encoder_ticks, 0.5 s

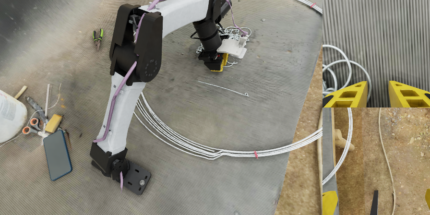R joints -13 77 96 -83 -6 -11, 276 -336 306, 46 0 -89, -1 -100 0, 94. L joints -10 141 117 -66 21 82, 459 147 13, -5 -36 -93, -100 4 4, 23. Camera 53 14 568, 29 40 -87, 47 -85 -24
1898,2928,3146,1108,1983,1926,94,1932,3650,3384,1301,2293,2977,23

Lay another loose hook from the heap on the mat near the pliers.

1898,2928,3146,1108,1983,1926,94,1935,3663,3374,1334,2294,2986,0
